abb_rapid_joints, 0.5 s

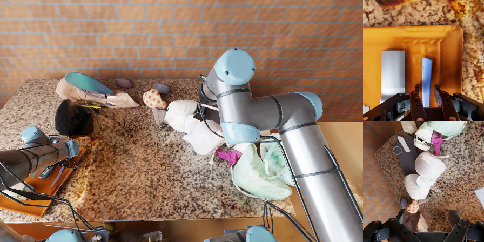R joints 100 -112 93 -103 -89 -59, 407 -134 527, 52 12 -85, -81 37 -45, 87. L joints 105 -74 124 -140 -90 -150, 415 603 21, 0 0 -100, -25 -97 0, 34. Camera -75 -48 998, 64 -2 -77, -2 -100 2
T_ROB_R: MoveAbsJ [100.4,-111.8,93.0,-103.4,-88.9,-58.9], vmax, fine, tool0;
T_ROB_R: g_MoveTo 87.0;
T_ROB_L: MoveAbsJ [105.3,-74.3,124.3,-140.0,-89.6,-150.2], vmax, fine, tool0;
T_ROB_L: g_MoveTo 33.5;

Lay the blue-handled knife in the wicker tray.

T_ROB_R: g_MoveTo 87.4;
T_ROB_L: MoveAbsJ [105.5,-78.0,122.6,-134.7,-90.0,-150.0], vmax, fine, tool0;
T_ROB_L: g_MoveTo 73.6;
